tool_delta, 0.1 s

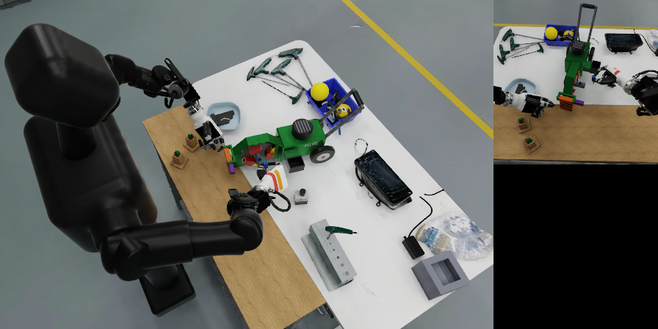R 62 1115 649, -30 29 91, 95 11 28, 13, tips -40 132 183, -44 169 202, -47 126 145, -65 132 133, -87 137 128. L -106 1168 739, 40 -10 -91, 56 82 15, 17, tips 36 112 196, 39 165 208, 41 119 149, 61 124 139, 84 127 136. Camera 1270, 0 86 50, 100 0 0

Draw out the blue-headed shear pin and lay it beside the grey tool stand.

R486500474501492498487 L500500500500500500505i500500500
